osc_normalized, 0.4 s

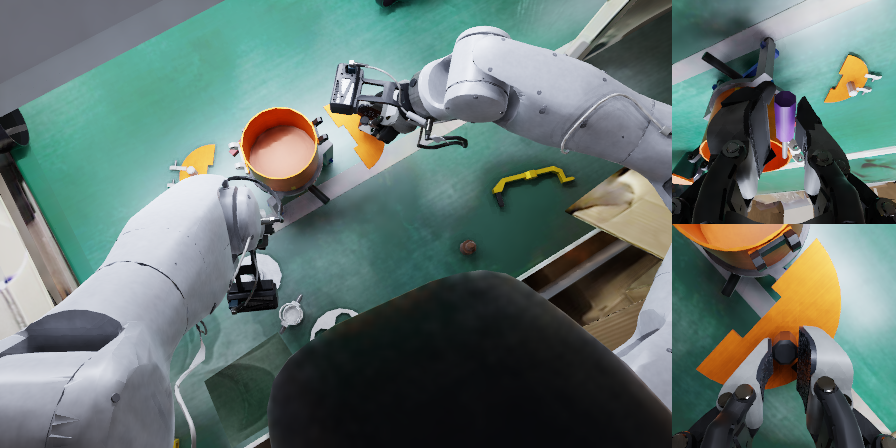R 481 -151 227, 28 48 -83, 84 -54 -3, 17. L 384 94 226, 13 -6 -99, 27 96 -2, 13. Camera 192 19 1037, 18 -7 -98, -37 -93 0

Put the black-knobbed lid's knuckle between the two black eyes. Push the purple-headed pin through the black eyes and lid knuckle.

[0.102, 0.274, 0.093, -0.046, 0.003, -0.192, 0.96, 0.000, -0.251, 0.192, -0.029, 0.011, 0.178, 1.00]
